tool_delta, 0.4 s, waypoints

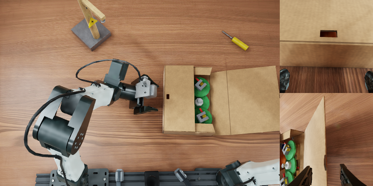R 450 758 227, -46 58 67, 76 65 -4, 35. L 16 847 265, 86 51 -5, -6 -1 -100, 80. Camera 890, -4 95 32, 100 5 0

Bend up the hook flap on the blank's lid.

R499500515500499500499 L500500500500500500501
